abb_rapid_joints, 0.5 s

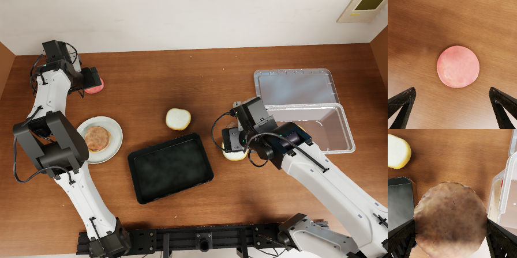R joints 27 78 59 -47 5 18, 288 -117 152, 40 12 -91, 16 -99 -6, 80. L joints 17 139 119 -42 -1 -1, 558 424 71, 45 15 -88, 31 -95 -1, 92. Camera 67 26 789, 37 -1 -93, -5 -100 -1
T_ROB_R: MoveAbsJ [27.0,78.4,59.2,-46.9,4.6,17.8], vmax, fine, tool0;
T_ROB_R: g_MoveTo 79.8;
T_ROB_L: MoveAbsJ [16.5,139.5,119.5,-42.4,-1.4,-0.8], vmax, fine, tool0;
T_ROB_L: g_MoveTo 92.4;

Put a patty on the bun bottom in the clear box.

T_ROB_R: MoveAbsJ [-8.8,78.9,64.3,-54.5,-6.9,-13.2], vmax, fine, tool0;
T_ROB_R: g_MoveTo 76.6;
T_ROB_L: MoveAbsJ [16.1,142.2,121.1,-42.1,-0.8,-0.5], vmax, fine, tool0;
T_ROB_L: g_MoveTo 92.6;
